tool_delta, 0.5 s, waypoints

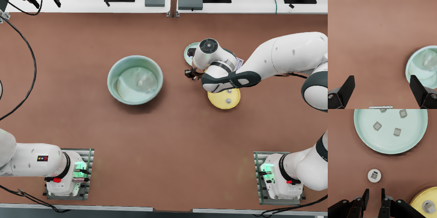R 170 982 532, 1 99 14, 100 -1 -1, 28. L -480 621 671, 5 100 3, 100 -5 0, 89. Camera 1038, -1 94 33, 100 1 0

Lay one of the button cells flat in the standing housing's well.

R494494500502483493500
